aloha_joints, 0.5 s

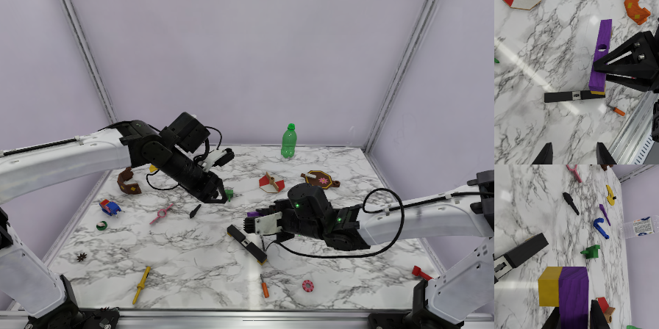R joints 59 88 41 17 7 -57, 241 -44 130, 55 67 -50, 65 4 76, 18. L joints -48 92 83 -50 15 -9, 237 69 210, 15 -54 -83, -71 -64 29, 37. Camera -174 1 659, 77 -1 -64, 0 -100 1
[-0.839, 1.603, 1.452, -0.876, 0.268, -0.161, 0.40, 1.023, 1.535, 0.713, 0.288, 0.115, -1.002, 0.19]

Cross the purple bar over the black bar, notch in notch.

[-0.909, 1.705, 1.555, -0.905, 0.385, -0.211, 0.38, 1.128, 1.428, 0.561, 0.498, 0.182, -1.060, 0.04]
